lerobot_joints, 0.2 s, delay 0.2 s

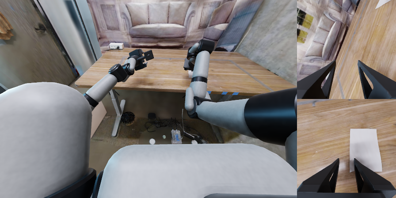R joints -32 -13 18 -97 -5 88 8, 672 -253 48, 61 -18 -77, -28 -96 1, 37. L joints -25 36 -24 -119 -19 21 -22, 661 63 127, 85 -50 -17, -38 -34 -86, 54. Torso joints 520. Base. Camera 62 55 368, 70 -3 -71, -2 -100 2
{"right_j1.pos": -32.1, "right_j2.pos": -12.9, "right_j3.pos": 18.5, "right_j4.pos": -96.7, "right_j5.pos": -5.5, "right_j6.pos": 88.4, "right_j7.pos": 8.5, "right_grip.pos": 41, "left_j1.pos": -25.3, "left_j2.pos": 36.3, "left_j3.pos": -23.8, "left_j4.pos": -119.0, "left_j5.pos": -18.8, "left_j6.pos": 20.7, "left_j7.pos": -22.0, "left_grip.pos": 60, "t1.pos": 520.0, "forward.pos": 0.0, "left.pos": 0.0, "turn_left.pos": 0.0}

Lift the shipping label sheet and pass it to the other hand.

{"right_j1.pos": -30.6, "right_j2.pos": -12.3, "right_j3.pos": 18.5, "right_j4.pos": -97.0, "right_j5.pos": -12.5, "right_j6.pos": 87.6, "right_j7.pos": 0.9, "right_grip.pos": 41, "left_j1.pos": -25.3, "left_j2.pos": 36.3, "left_j3.pos": -23.8, "left_j4.pos": -119.0, "left_j5.pos": -18.8, "left_j6.pos": 20.7, "left_j7.pos": -22.0, "left_grip.pos": 60, "t1.pos": 520.0, "forward.pos": 0.0, "left.pos": -0.2, "turn_left.pos": 0.0}
